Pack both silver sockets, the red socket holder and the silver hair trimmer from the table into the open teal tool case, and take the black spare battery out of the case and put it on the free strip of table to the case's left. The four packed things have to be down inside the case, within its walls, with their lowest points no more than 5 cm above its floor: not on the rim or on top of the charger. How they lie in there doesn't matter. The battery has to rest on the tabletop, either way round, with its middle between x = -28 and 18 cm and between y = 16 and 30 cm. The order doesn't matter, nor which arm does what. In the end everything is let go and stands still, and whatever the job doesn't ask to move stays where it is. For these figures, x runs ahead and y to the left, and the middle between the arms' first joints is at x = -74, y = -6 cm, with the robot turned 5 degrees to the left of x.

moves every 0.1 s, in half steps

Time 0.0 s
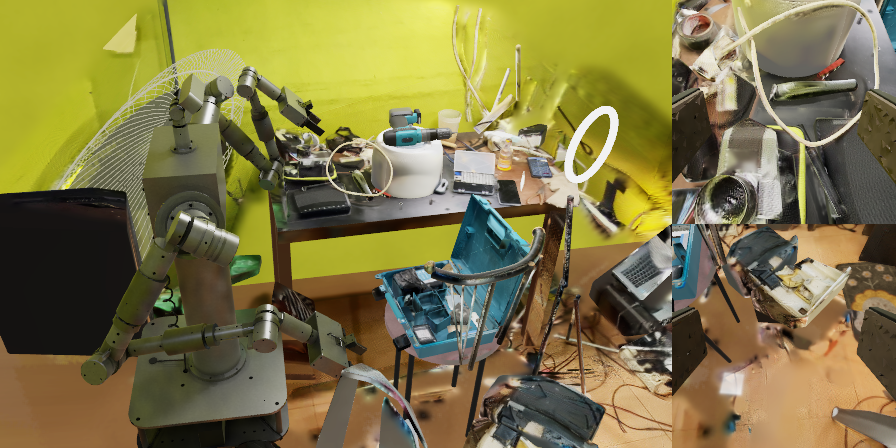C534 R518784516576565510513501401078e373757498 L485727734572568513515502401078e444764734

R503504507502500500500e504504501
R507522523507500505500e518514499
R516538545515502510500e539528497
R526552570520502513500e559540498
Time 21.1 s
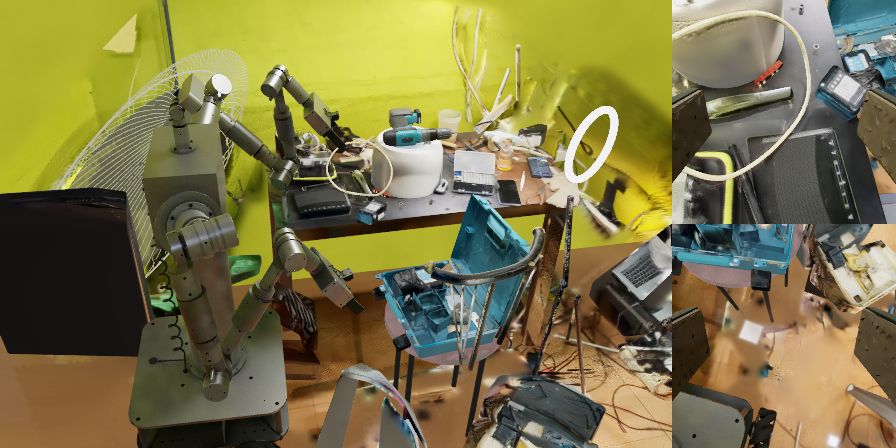C534 R510763551552582523540500408075e428778510 L506726703561579501502501400078e460755719

L559484355504516517500e559446426
L545486365506514517500e550446432
L530486387506510513500e539450441
L518488416505506509500e527462455
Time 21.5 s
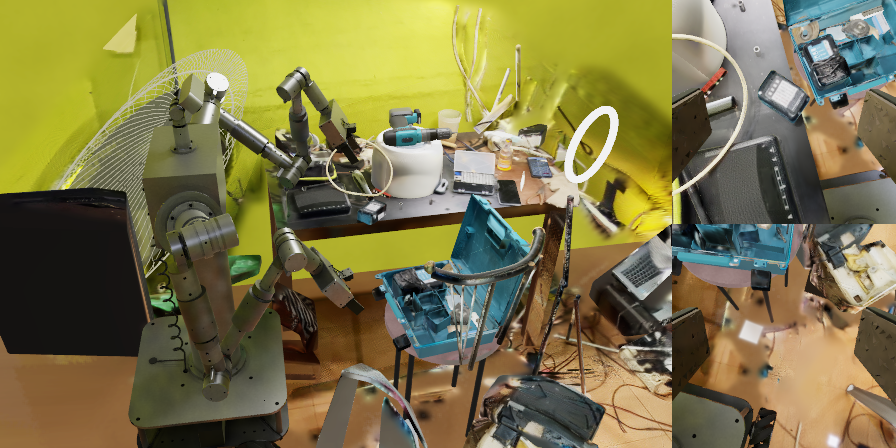C534 R510763552552582523540500408075e428778510 L515724677552586500493504400078e470745706

L509494449503504505500e514478474
L503496480e505492491
hold
hold
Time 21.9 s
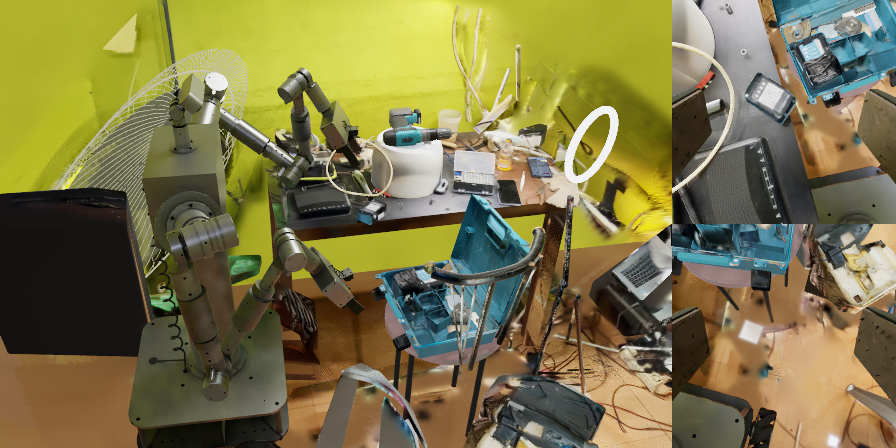C534 R510763552552582523540500408075e428778510 L516723672551586500491505400078e471742703

hold
hold
L500500500500500502476
L500500500500500500476
L500500500500500500492
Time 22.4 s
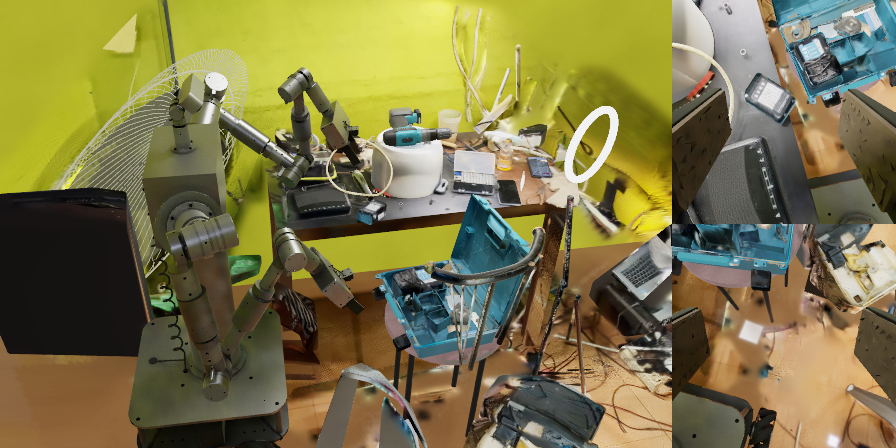C534 R510763552552582523540500408075e428778510 L516723672550586500491505401056e472742703

hold
hold
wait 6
L501498496500502498500e502498502
L503490480501504496500e508490503
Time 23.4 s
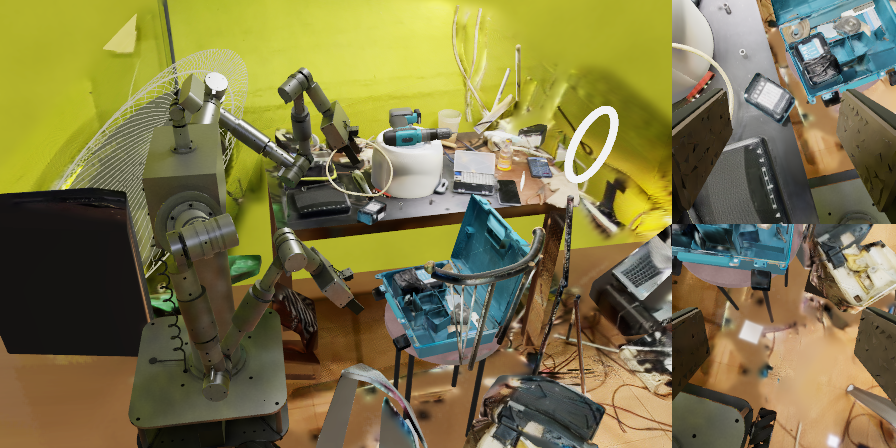C534 R510763552552582523540500408075e428778510 L516723671551586499490505401055e472741703

L505480462503506492500e516478502
L504472444504510488500e522468501
L500470427504512486500e526458504
L496472415506514485500e532446504
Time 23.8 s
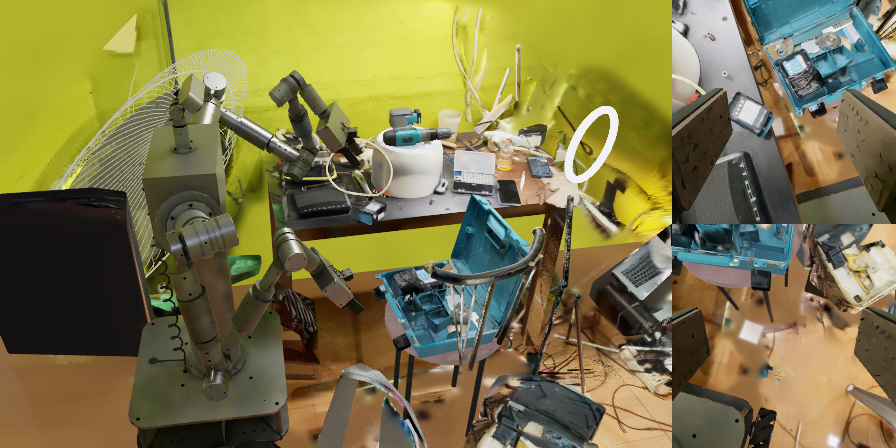C534 R510763552552582523540500408075e428778510 L516717658558582497484508402055e477734703

L487478405510516485500e534436503
L481490404512516488500e536426503
L477506408512514490500e534418503
L474524415513510492500e532410503
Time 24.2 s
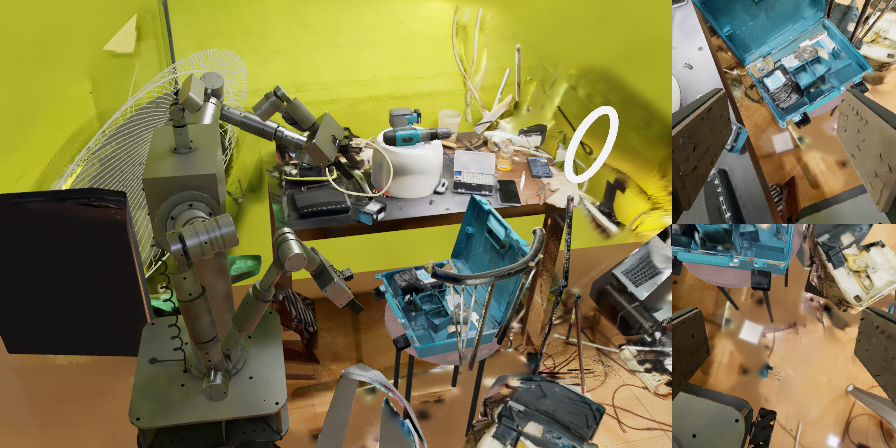C534 R510763551552582523540500408075e428778510 L512718637564577497475518405055e484717704

L475544434517504494500e528404500
L478562454518498499500e522398499
L488574484518490501500e516394500
L498584516518480503500e510392501
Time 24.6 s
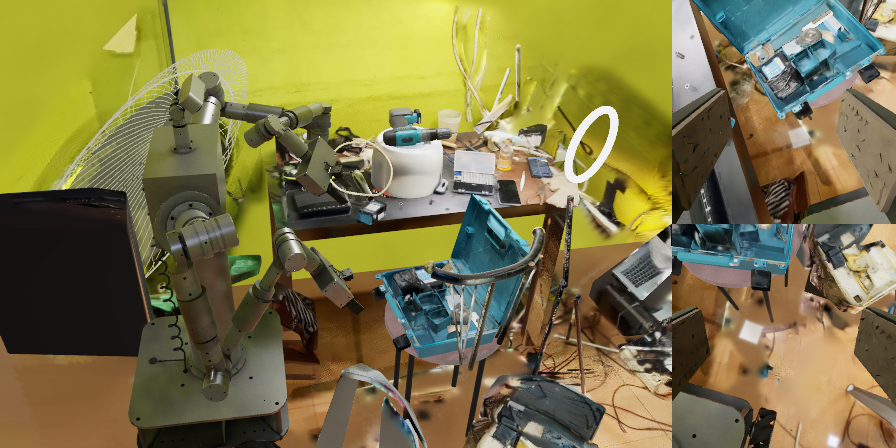C534 R510763551552582523540500408075e428778510 L507733630563577510479530407055e488696704

L511584548518468503500e504390501
L522578574514458502500e498392502
L532566600510448497500e490394503
L536552618507442497500e485398504
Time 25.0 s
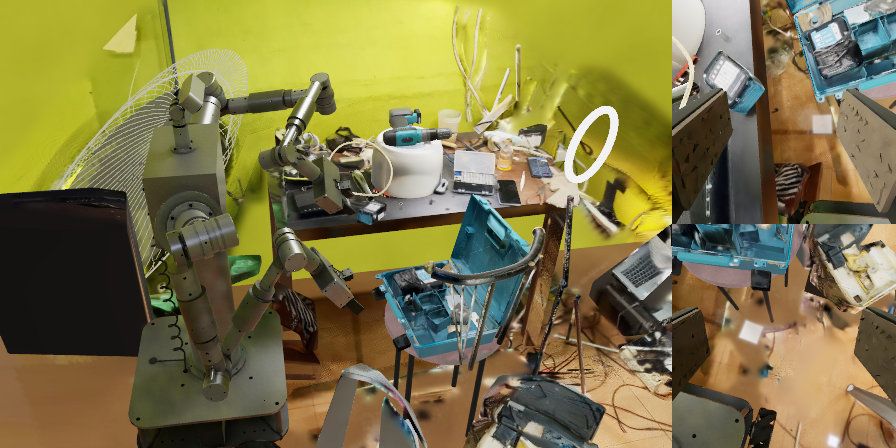C534 R510763551552582523540500408075e428778510 L512750648554575538512538408055e487673705

L540534629503434490500e479402505
L538520635500428488500e475408505
L534504634494426483500e473414508
L528492627491426479500e470420512
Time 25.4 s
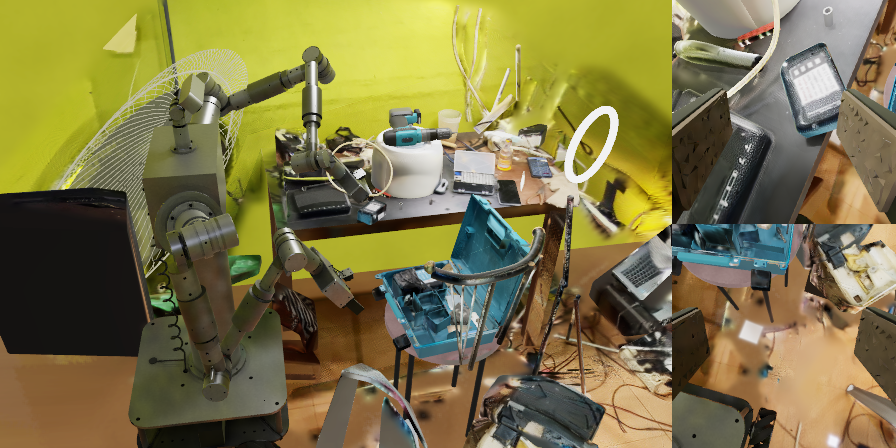C534 R510763551552582523540500408075e428778510 L519754676533572561562532429055e482654706

L524484617489426476500e468426510
L519480608488428474500e468434510
L517478593486432472500e470442512
L513476577486438474500e472450512
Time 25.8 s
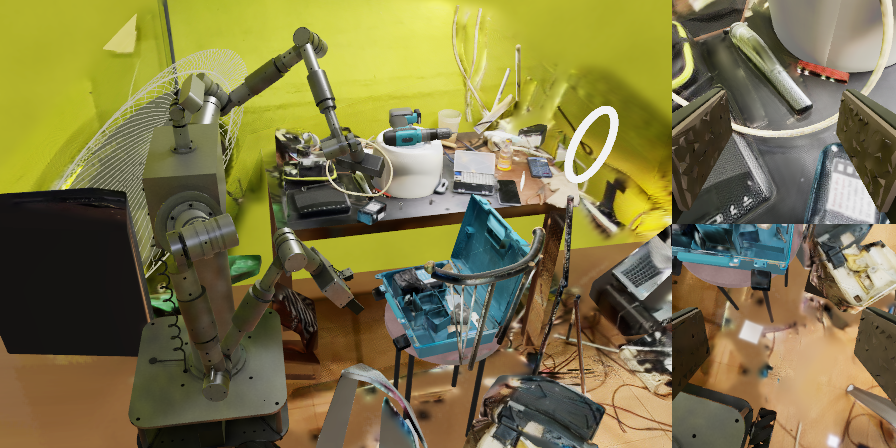C534 R510763551552582523540500408075e428778510 L523751698513574566595511470055e476641709

L513476566487446476500e474458510
L511480550489454478500e477466509
L509484538490464482500e483474508
L507486525492476487500e487480508
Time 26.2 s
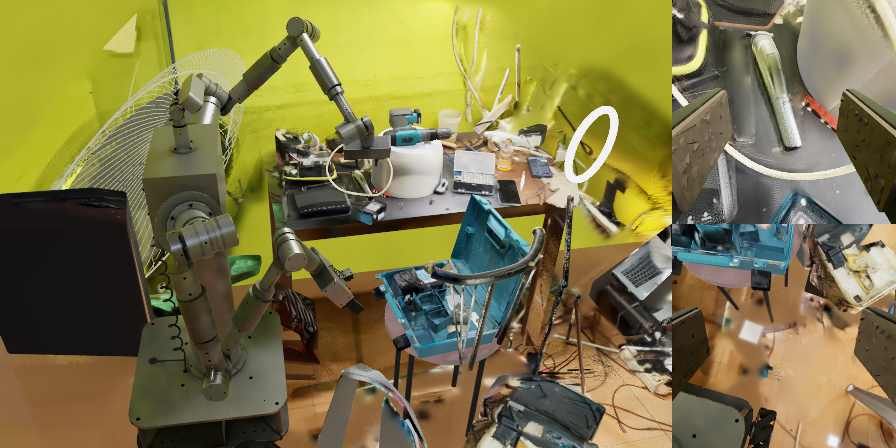C534 R510763551552582523540500408075e428778510 L525747708503578563600495501055e472634711

L504492515495486493500e491488505
L503496505e498498500
hold
hold
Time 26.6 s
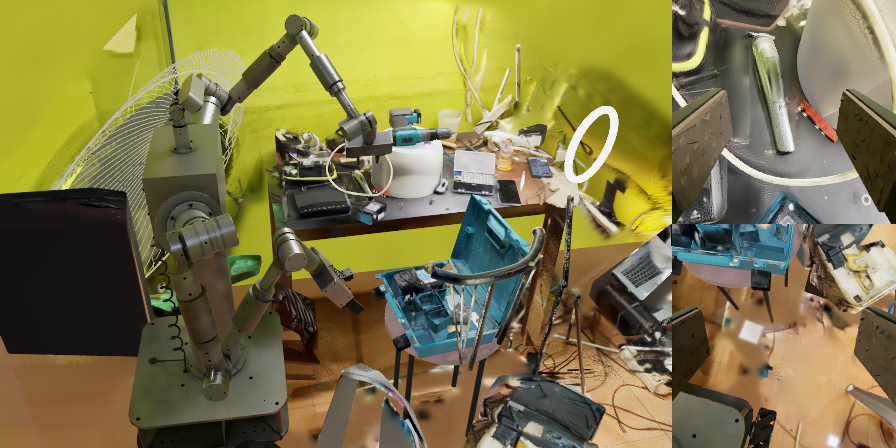C534 R510763551552582523540500408075e428778510 L526746709502579562600493506055e471633710

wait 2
L496520497e503504480
L493564491499500504500e507514436
L493602493501500506500e507530390
L500610502e502540371
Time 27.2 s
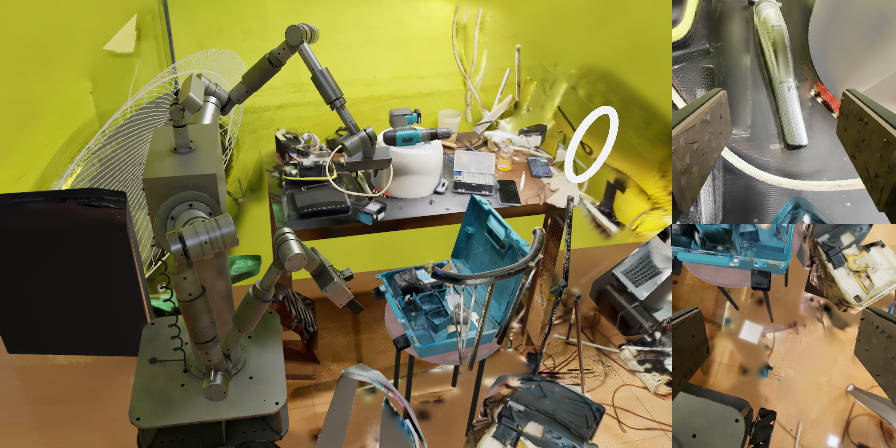C534 R510763551552582523540500408075e428778510 L524762708499579561600496506055e471636696

L513592508501502496500e495542380
L514554512501500492500e493530422
L507518505e496514469
hold
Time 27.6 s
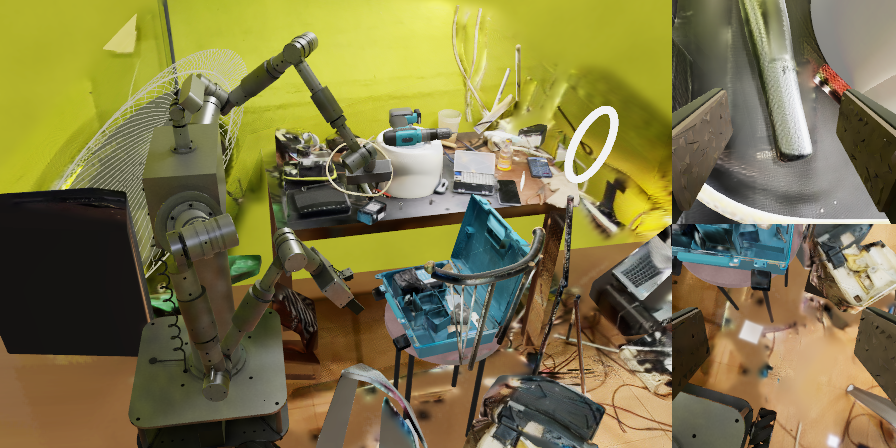C534 R510763551552582523540500408075e428778510 L526772710502579562600493506055e471642682

hold
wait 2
L501506506500500500494
L500514514500500500494
L500518514
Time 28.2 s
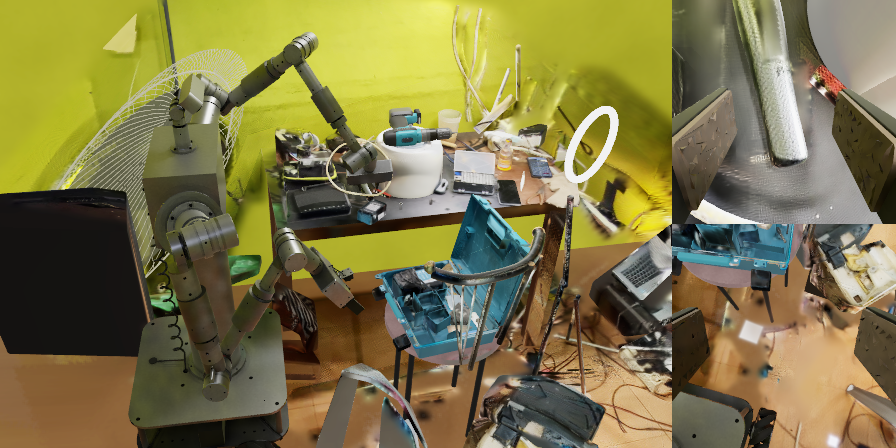C534 R510763551552582523540500408075e428778510 L527773711502579561600492506050e471643681

L500520512
L499522510e503518482
L499522506500498500500e501520476
L501522504
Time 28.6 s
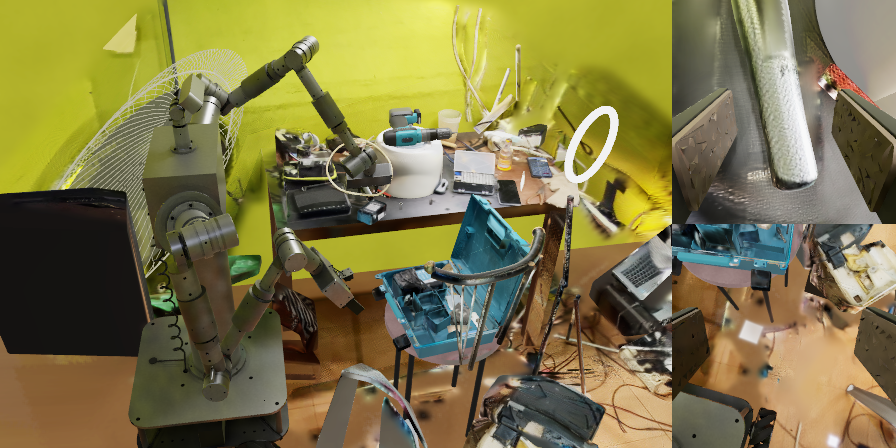C534 R510763551552582523540500408075e428778510 L527778713502579561599492507050e472646679

L499522504
L498514502
L500504500502500502465
L502500500500500500465
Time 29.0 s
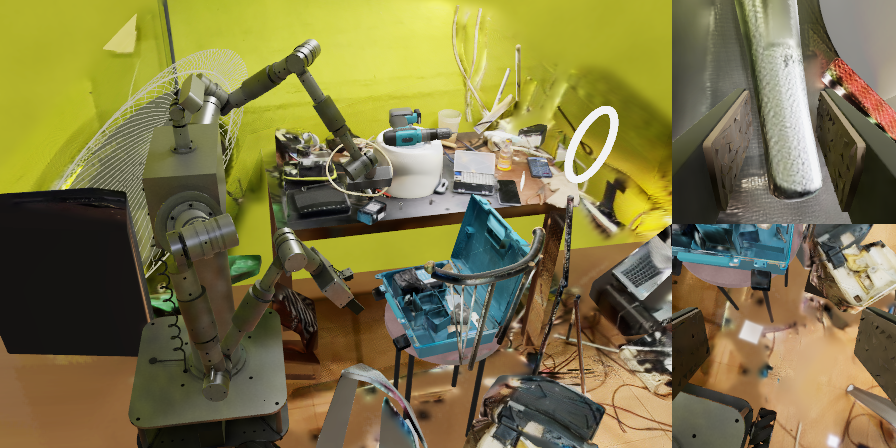C534 R510763551552582523540500408075e428778510 L527780713501579562599492507031e473648679

L500500500500500500483
L500500500500500500487e497502492
L500500500500500500487
L500500500500500500487
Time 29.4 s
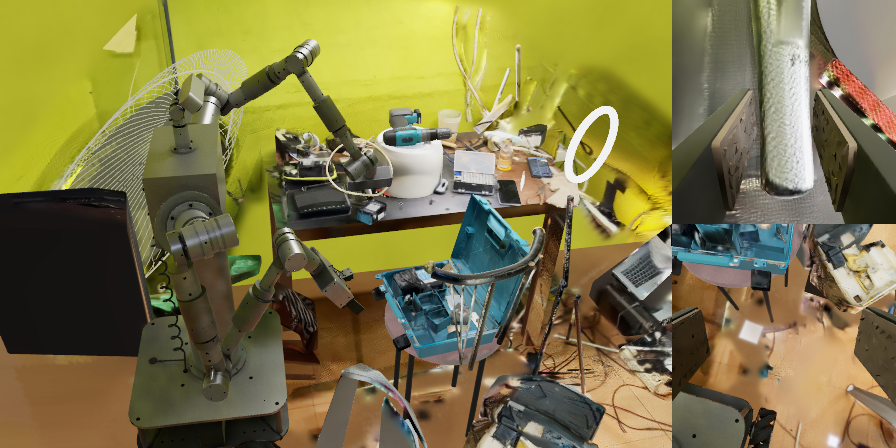C534 R510763551552582523540500408075e428778510 L527780713502579562599492507029e473647678

L498488500
L496476497
L496472497
L498476498
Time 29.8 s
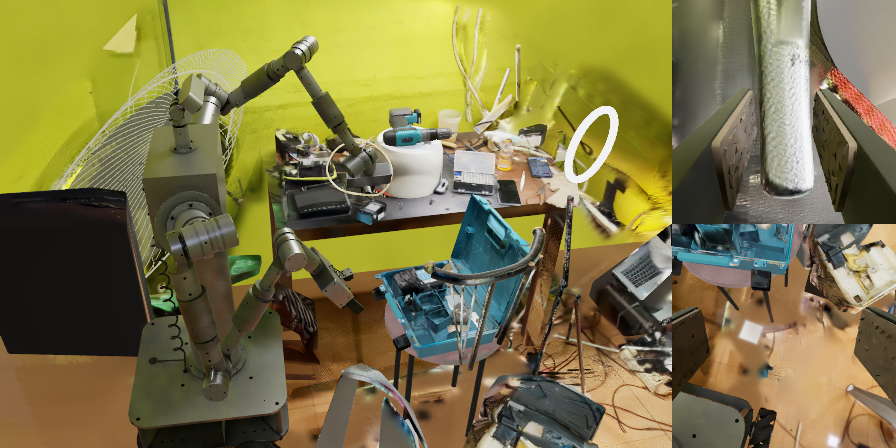C534 R510763551552582523540500408075e428778510 L526776713501579562599493508029e471645678

L498478500
L492476503e483482490
L491474505e481478489
L495476503
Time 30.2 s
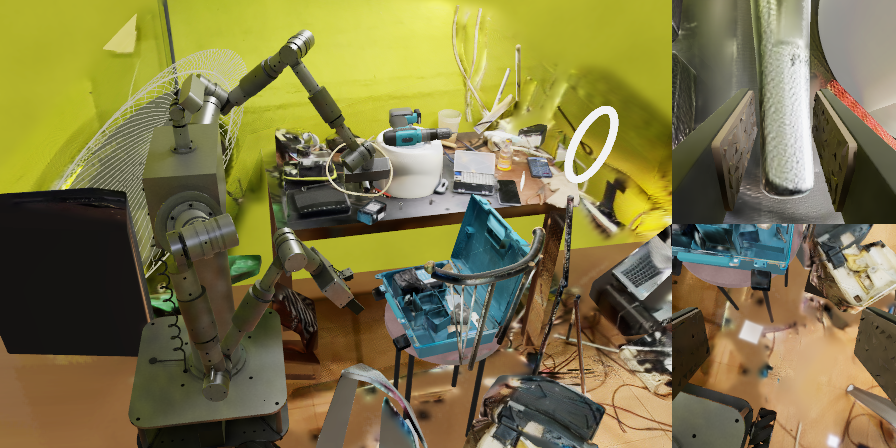C534 R510763551552582523540500408075e428778510 L525771713501579561599493507028e469641678

L498488502
hold
hold
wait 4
L504478472500506500490e487488494
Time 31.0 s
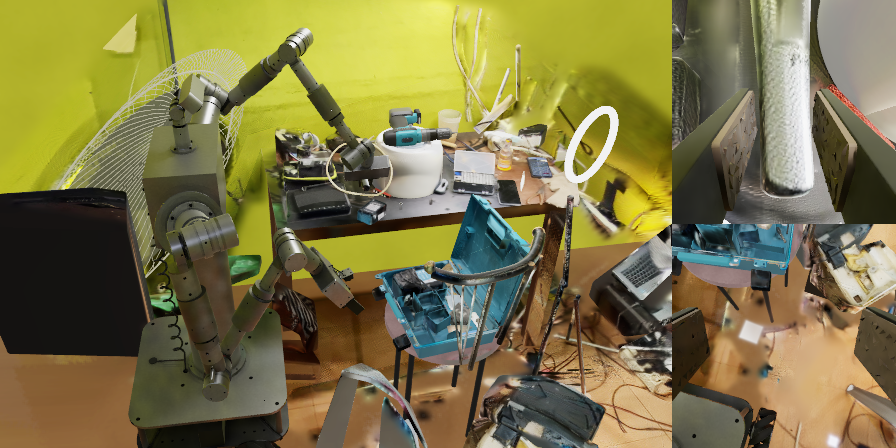C534 R510763551552582523540500408075e428778510 L524770713501579562600493507028e466638677

L511424405498520500490e456456484
L507364337496536499490e419426474
L489332309498544498490e395416473
L468340330502540498490e398430479
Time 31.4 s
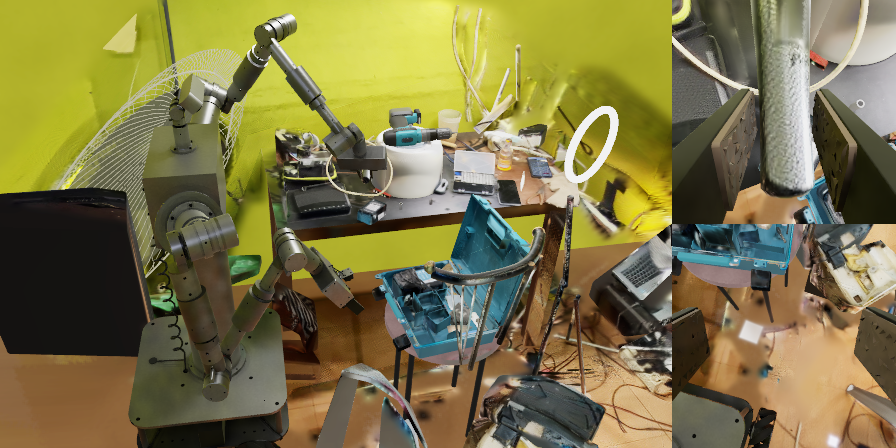C534 R510763551552582523540500408075e428778510 L523742680517579558598493481028e452626673

L469394389502526498490e431456488
L488456456500510498490e468482496
L497492493
hold
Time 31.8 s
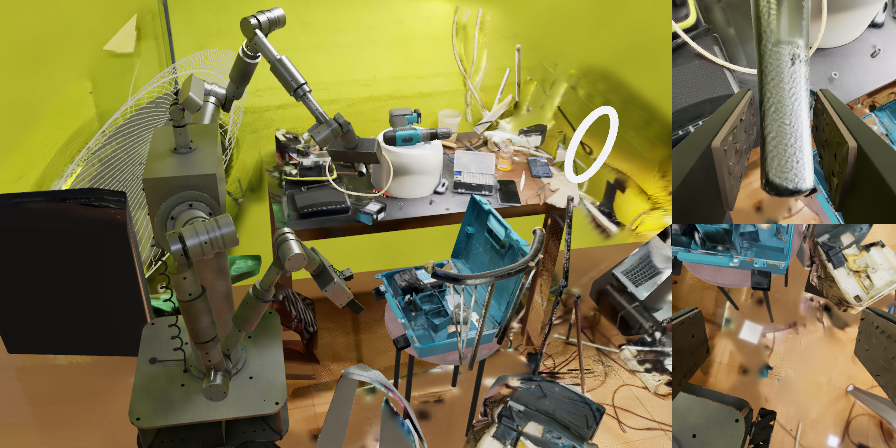C534 R510763551552582523540500408075e428778510 L520732670522579557596493473028e444621672

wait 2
L500500498e500500500
L503504496500504502490e502502500
L507510493499510506490e506504499
L510516487499512508490e512508500
L510522483499514510490e516512498
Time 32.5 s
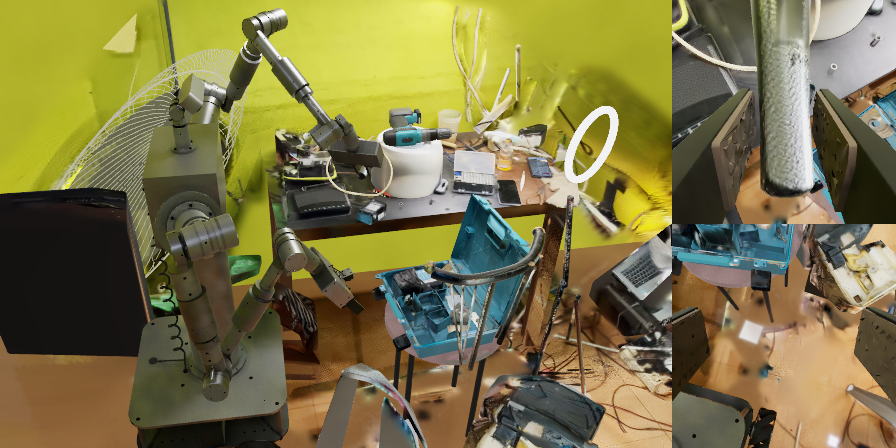C534 R510763551552582523540500408075e428778510 L522734669522580555594497466028e446622672

L515526480500520512490e520516499
L518530474500522514490e522518499
L518534472498526516490e524520499
L518538470497528518490e526522500
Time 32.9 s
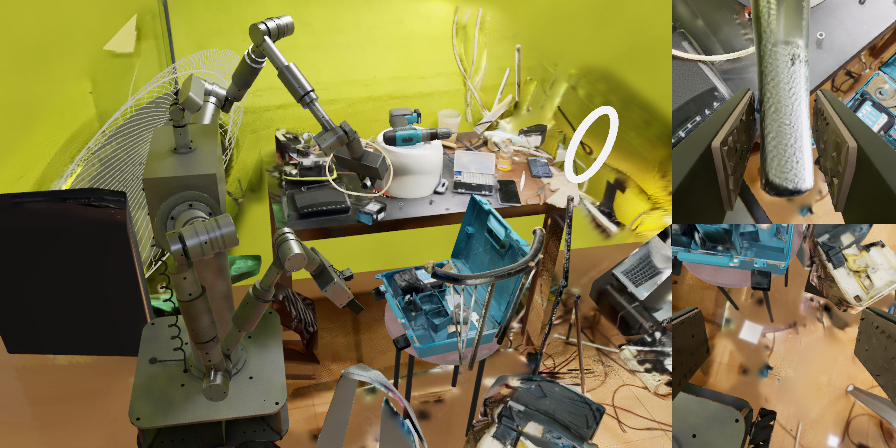C534 R510763551552582523540500408075e428778510 L525741663523583550586507449028e450626672

L521542467497530518490e530526500
L521546465497534520490e532528501
L521550463497536520490e532532501
L522552461497538520490e534534501
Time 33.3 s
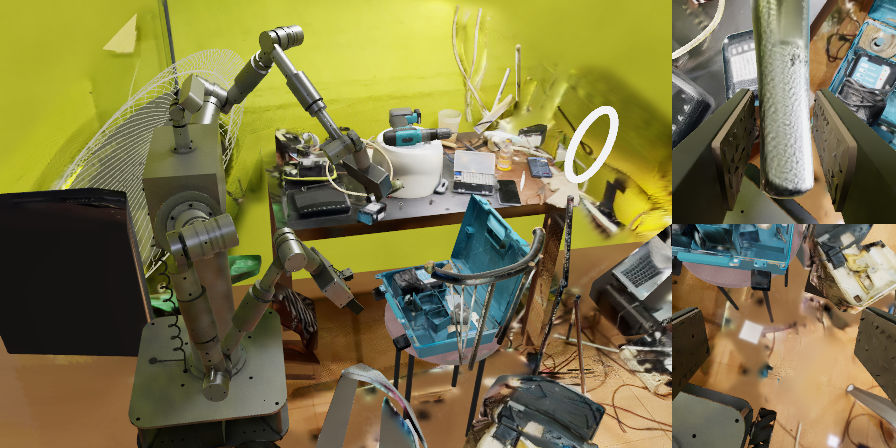C534 R510763551552582523540500408075e428778510 L530750655523588542567518428028e457632672

L522554459497540522490e536538501
L522556457495542520490e536540503
L520560456495544520490e534540503
L521560454495544520490e534544503
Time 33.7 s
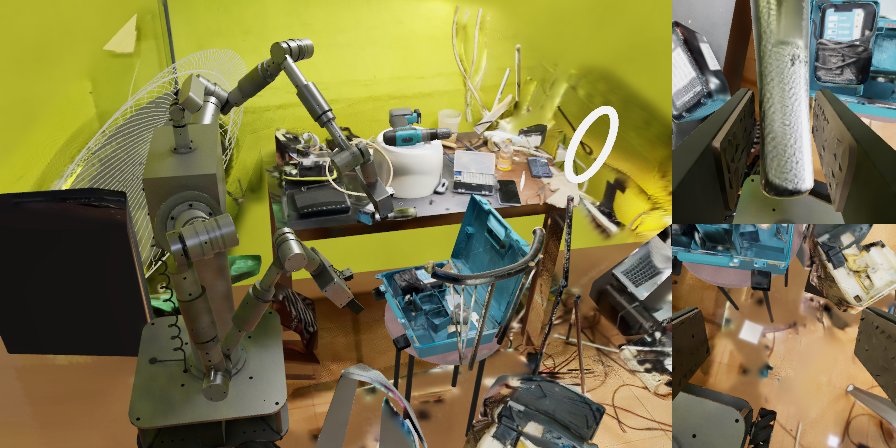C534 R510763551552582523540500408075e428778510 L535762646522592532536523409028e464640672

L521558454494544517490e534544505
L518560456494546515490e533546507
L518560456494548513490e531548506
L516560456494546513490e531550506
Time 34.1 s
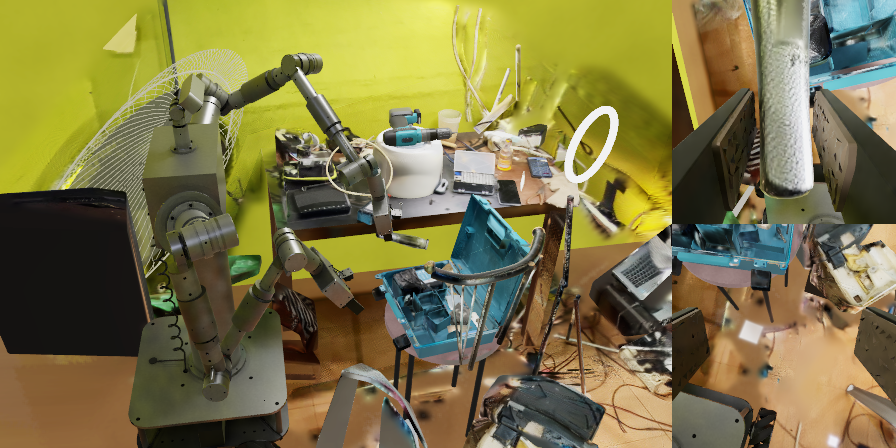C534 R510763551552582523540500408075e428778510 L540774636520596520498521402028e471650673

L516558458494546511490e529552506
L516560460495546509490e527552508
L516558462493546509490e525554508
L513556463493544507490e523552509
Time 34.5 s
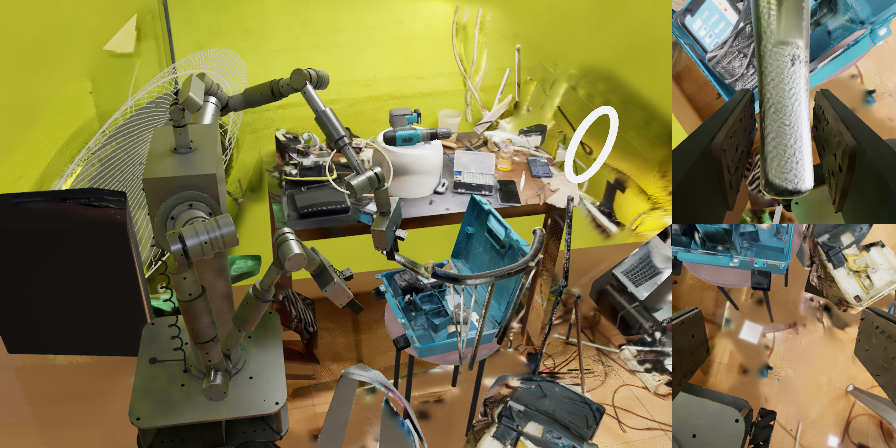C534 R510763551552582523540500408075e428778510 L544785627519598508462515409028e476661675

L513554465493542505490e521552509
L515550466493542503490e519550509
L512550469494540501490e517550510
L512548473494538499490e515548510
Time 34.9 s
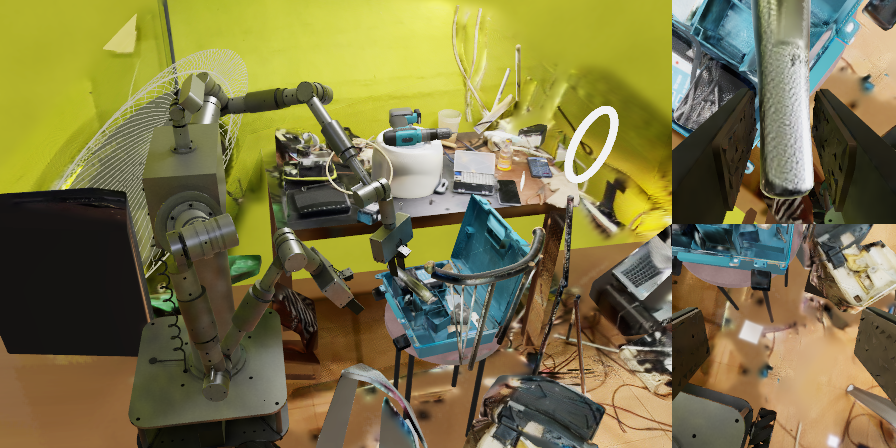C534 R510763551552582523540500408075e428778510 L547796620518598497434510426028e480672677

L513546478494536499490e513546510
L511544479494534499490e511546510
L509542481494532497490e509544509
L510538483494528497490e507540509
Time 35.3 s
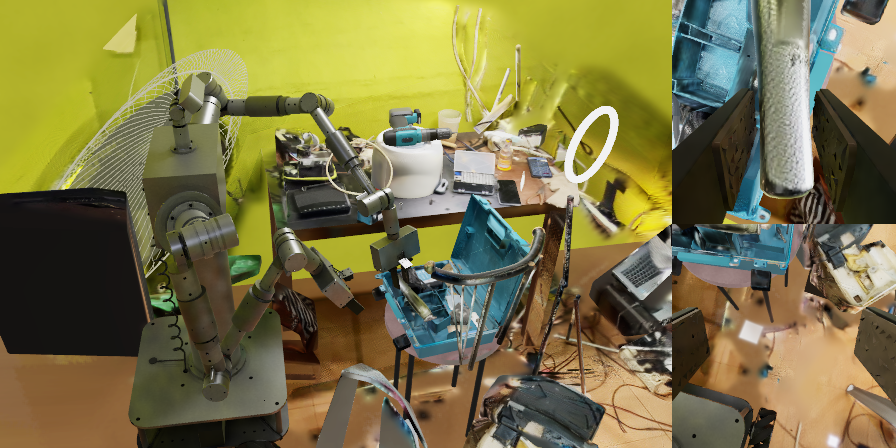C534 R510763551552582523540500408075e428778510 L551804615518598488417509445028e482681679

L512534488494526497490e505538509
L509532491497524495490e505534509
L507530491497522495490e503532508
L507526493497520495490e503528507
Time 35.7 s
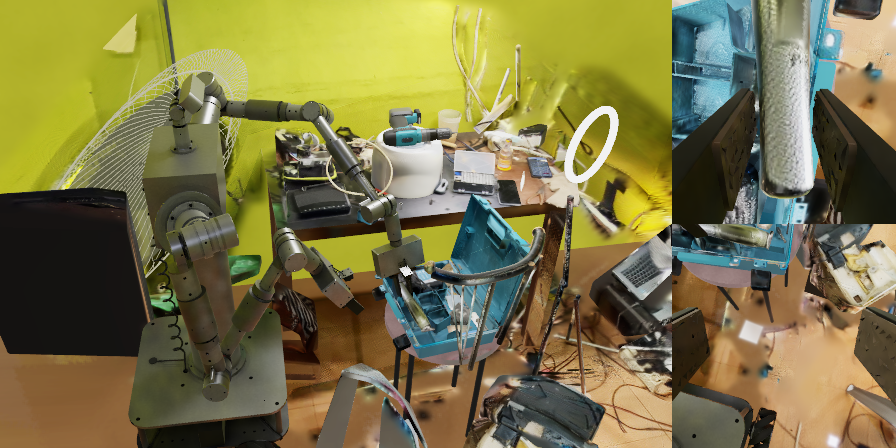C534 R510763551552582523540500408075e428778510 L553810613519596482408511462028e483688680

L507522495499516496490e501524506
L507518497499512496490e501522504
L503514496498508498490e501516504
L503510496498506498490e500512502
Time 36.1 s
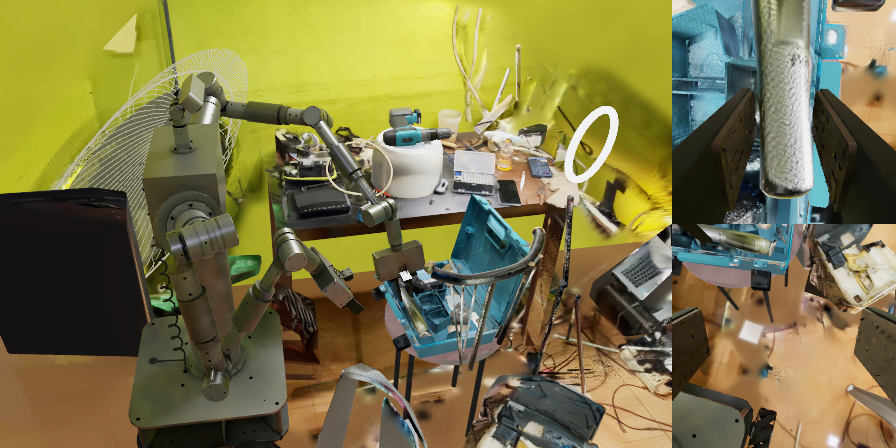C534 R510763551552582523540500408075e428778510 L554814612519596479406512469028e483693681

L502506498e500506502
Le500502500
hold
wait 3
L502512498
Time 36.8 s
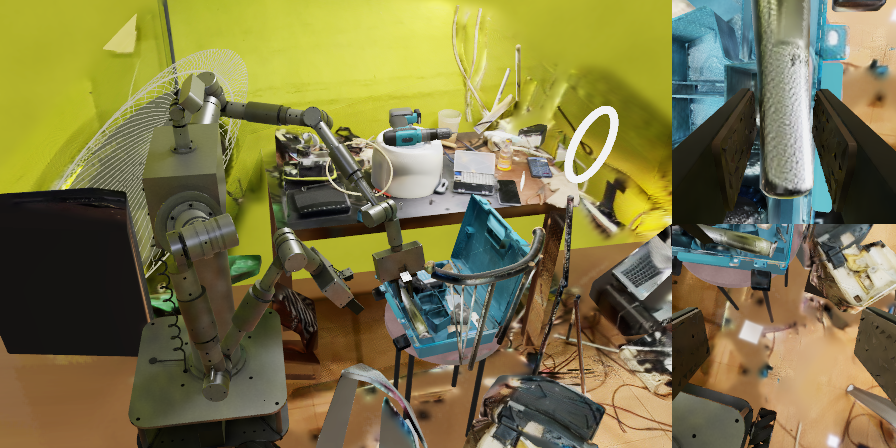C534 R510763551552582523540500408075e428778510 L555815612520596478405513470028e483694681

L505522497
L505516497
L500520498
L501526496
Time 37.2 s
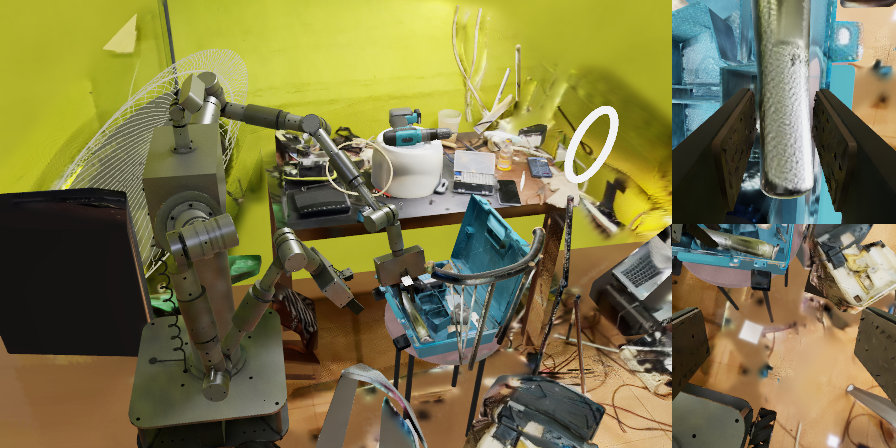C534 R510763551552582523540500408075e428778510 L556819611520596478405513470028e482699680

L500520498
L498508500500502502514
L498502500500502500514
L500500500500500500505
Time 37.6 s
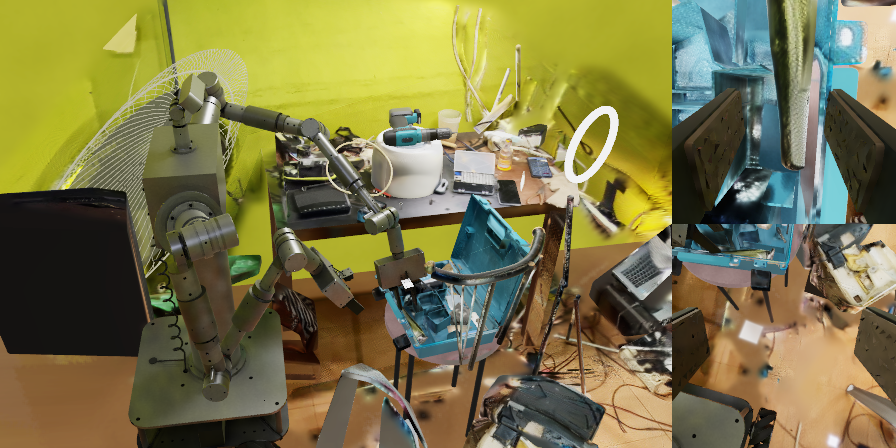C534 R510763551552582523540500408075e428778510 L556820611520595478405513471042e481702679

hold
hold
hold
L498488502
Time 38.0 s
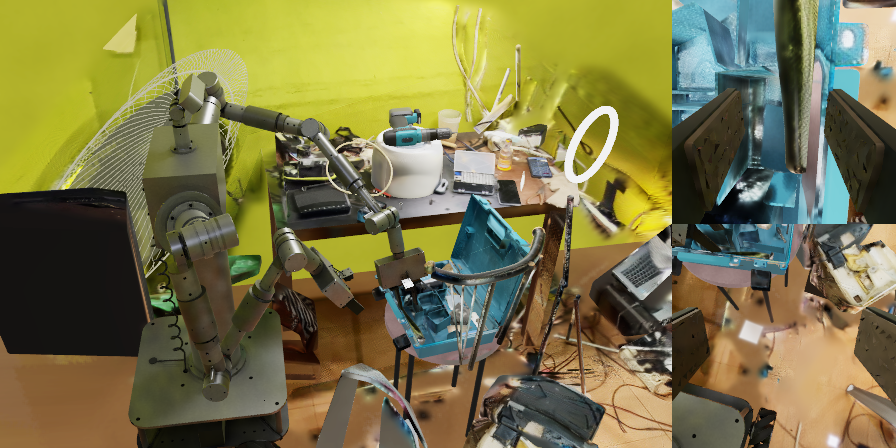C534 R510763551552582523540500408075e428778510 L555820611520596478405513471042e482701679

L498476502
L500480502
L500478502500500500488
L497474504500500500488
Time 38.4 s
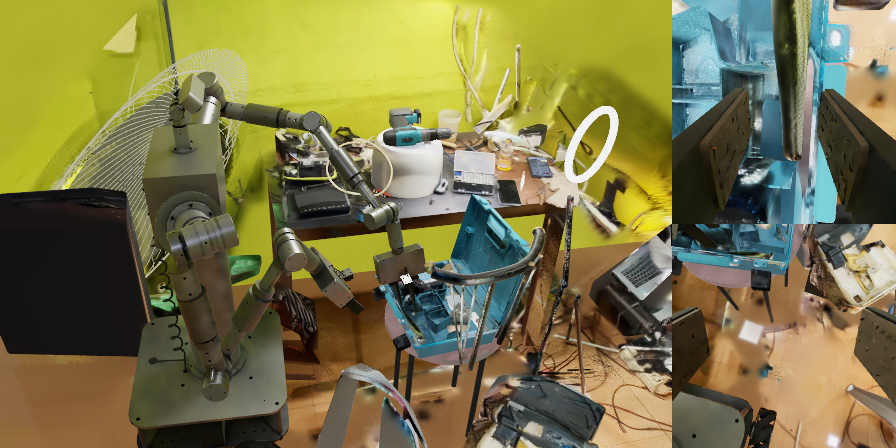C534 R510763551552582523540500408075e428778510 L555816611519596478405512471033e483696681

L500480502
L502478502
L500472502
L500478500
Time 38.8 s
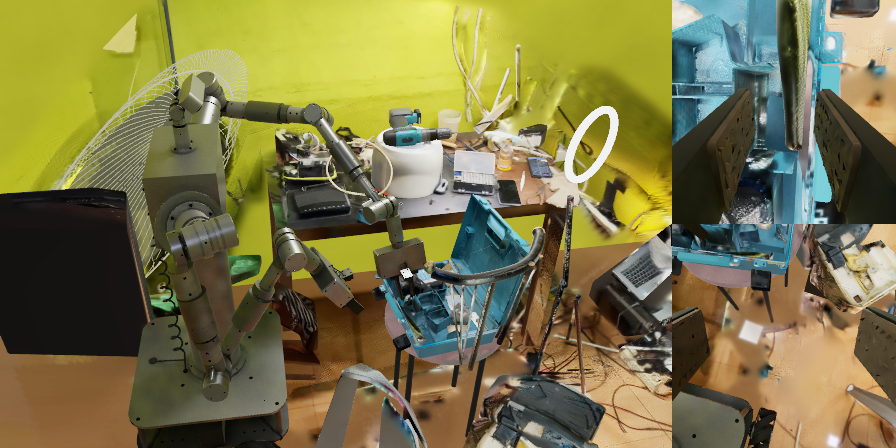C534 R510763551552582523540500408075e428778510 L555811612519596478405513471031e484691682

L500478502
L497474504
L500480502
L502478500
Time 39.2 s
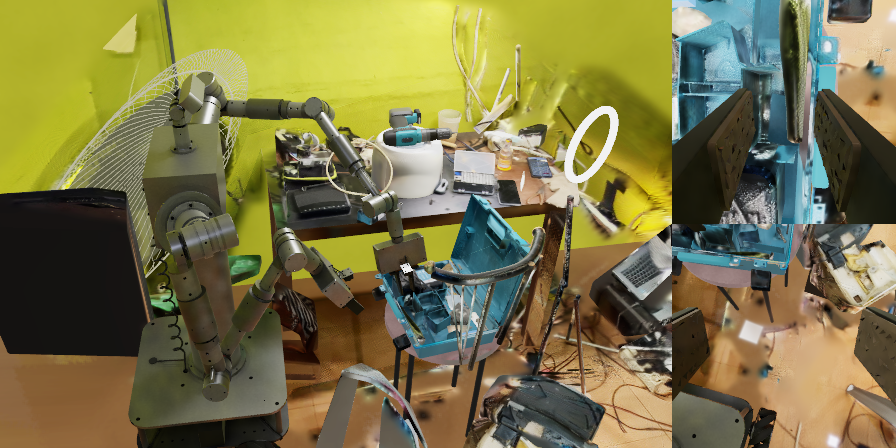C534 R510763551552582523540500408075e428778510 L554807612519596478405513471031e484686683

L498474502
L500480502
L502490500
hold
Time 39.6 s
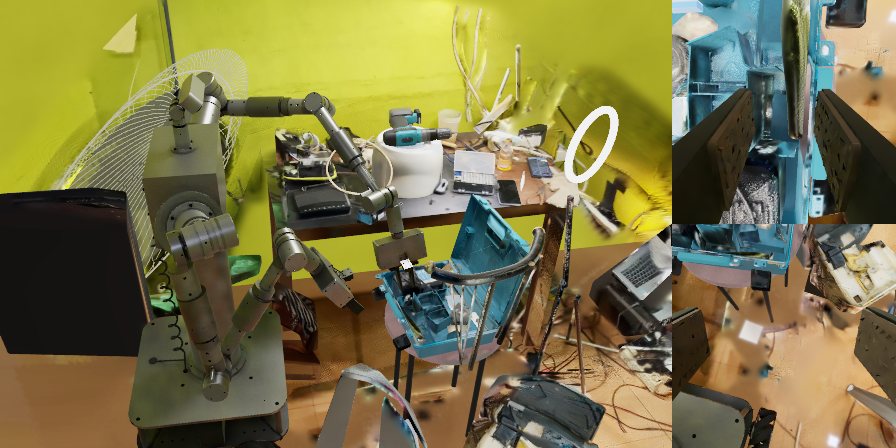C534 R510763551552582523540500408075e428778510 L554803612520596478405513471031e485683684

hold
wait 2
L500500502502502498500e500498498
L503500510507508495500e498492498
L505498519511516492500e499488496
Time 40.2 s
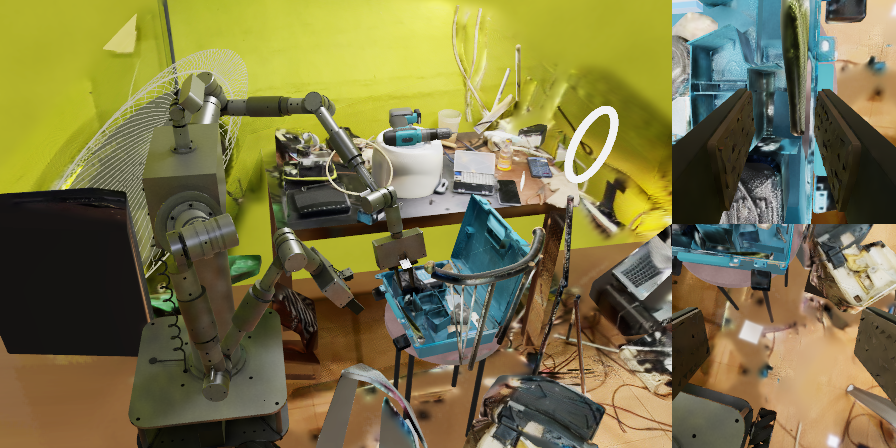C534 R510763551552582523540500408075e428778510 L554803614521596480404516475031e484682684

L508496529518526488500e497482495
L511492538525534483500e495476493
L516488547531540480500e495470493
L519482553537548479500e493466491
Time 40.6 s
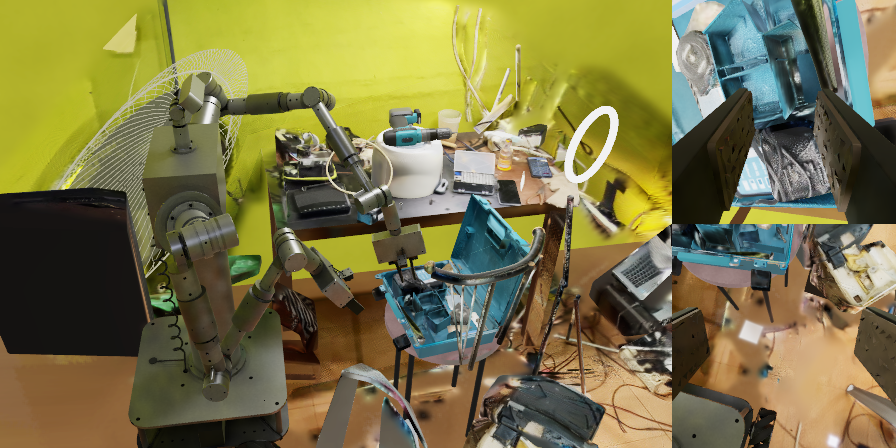C534 R510763551552582523540500408075e428778510 L557801623529595492405530507031e483676683

L524476560542554478500e491462491
L527470566546560478500e489456490
L528462571551564479500e486454488
L530452573555566480500e484450488
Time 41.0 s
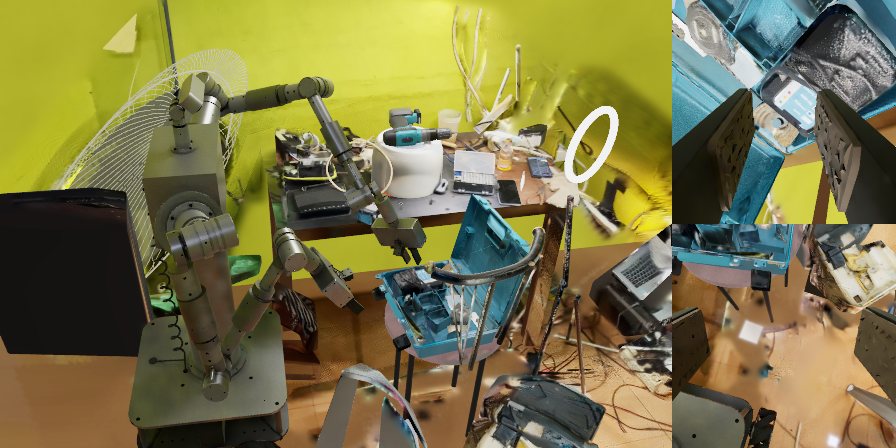C534 R510763551552582523540500408075e428778510 L562795638545589509426531560030e481667680

L532444575559568482500e481448489
L528442577565570485500e479448489
L526436574570572488500e475446488
L524430574572572492500e473444488
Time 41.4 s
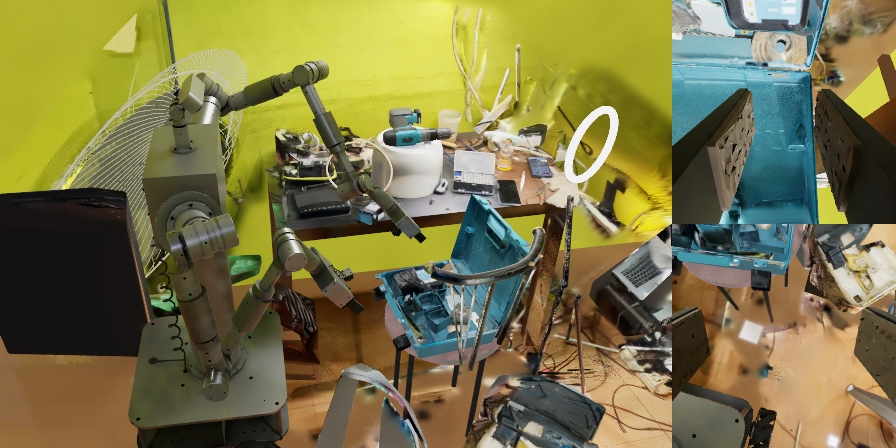C534 R510763551552582523540500408075e428778510 L568782654562576522473494596030e476656678

L516428573573570496500e471442490
L506428572575568498500e469442492
L498430572577566501500e465444491
L490434569578564505500e463444493
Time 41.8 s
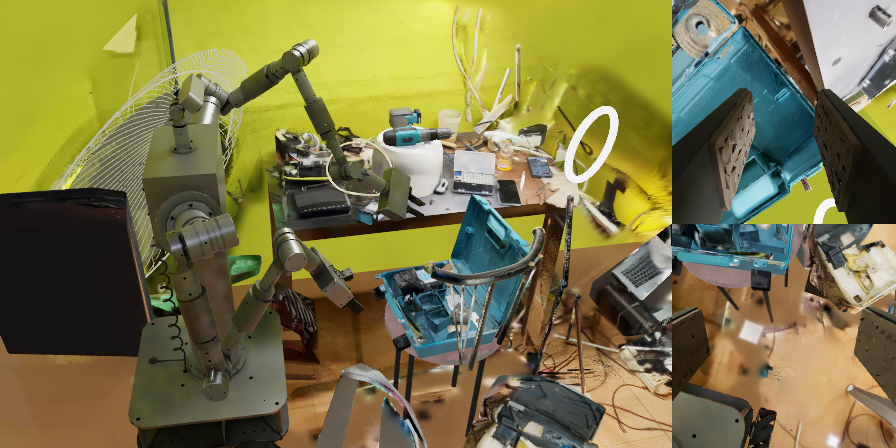C534 R510763551552582523540500408075e428778510 L569768670575561526522441578030e469644676

L478440568578560509500e462446495
L472444567573556512500e460446494
L460452567573554514500e458448496
L455454564570550516500e458452498
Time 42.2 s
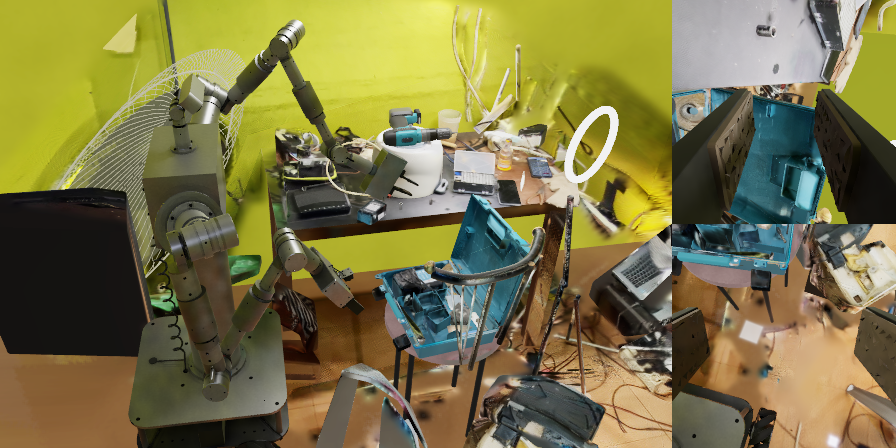C534 R510763551552582523540500408075e428778510 L562757685580555525552416519030e461633675

L445462559566548519500e456454498
L440470556560544519500e458456498
L436476556556542520500e460462500
L431482547552538521500e460464500
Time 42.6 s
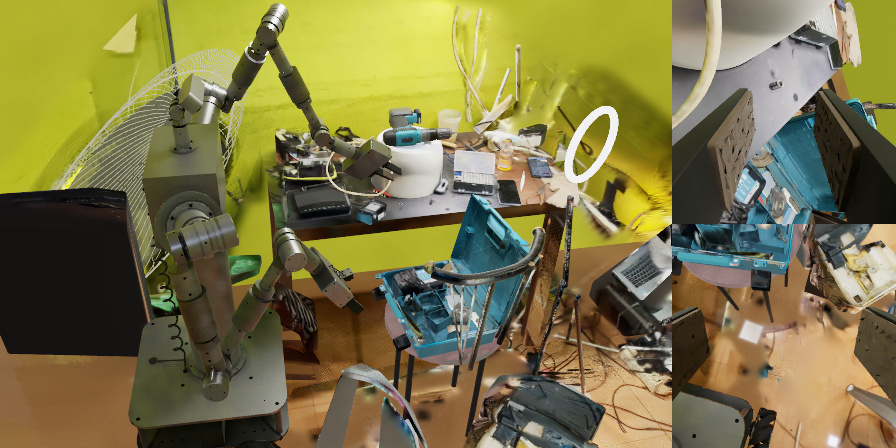C534 R510763551552582523540500408075e428778510 L548752697579556523561430463030e452625675

L430488541548534521500e462468501
L430492535542532520500e465472501
L429498530536530519500e467474503
L436498523530526516500e469478504
